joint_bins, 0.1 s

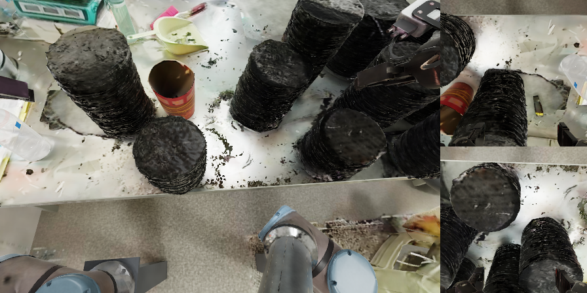R joints 46 -127 111 -96 -71 -42, 373 -366 418, 49 -3 -87, -2 100 -4, 87. L joints 73 -127 113 -103 -81 -14, 372 372 413, 49 1 -87, 0 100 1, 87. Camera 82 2 749, 43 -7 -90, -8 -100 4

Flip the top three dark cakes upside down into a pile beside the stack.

128 128 128 128 128 128 255 127 131 128 128 126 116 254
